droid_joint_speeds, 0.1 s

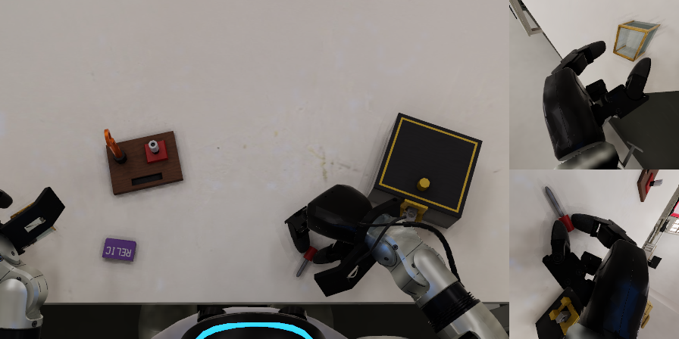R joints 6 -55 26 -23 -25 -7 26, 182 -96 11, -29 22 -93, 62 78 -1, 12, tips 6 76 128, 5 97 125, -40 44 61. L joints 20 45 14 -28 42 50 -35, 223 333 58, 15 -20 -97, -82 -57 -1, 57, tips -6 -52 133, -7 -119 135, -41 -42 56. Camera 0 -15 874, 34 0 -94, -2 -100 -1

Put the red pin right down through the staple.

[0.10, -0.29, -0.35, -0.51, 0.10, 0.18, 0.09, 1.00, 0.000, 0.000, 0.000, 0.000, 0.000, 0.000, 0.000, 0.000, 0.000, 0.00, 0.00, 0.00, 0.00, 0.00, 0.00, 0.00, 0.43, 0.000, 0.000, 0.000, 0.000, 0.000, 0.000, 0.000, 0.000, 0.000]
